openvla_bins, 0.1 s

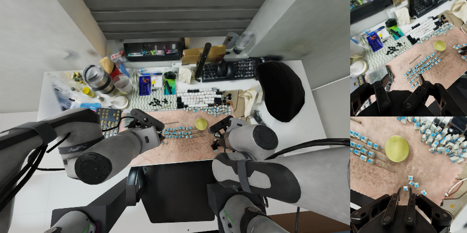R 229 134 686, -5 22 97, 86 -48 15, 27. L -104 54 591, 18 -14 97, 86 51 -8, 88. Camera 714, 4 -21 -98

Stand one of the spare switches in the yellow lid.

128 128 128 129 128 128 69 128 128 128 128 128 128 255
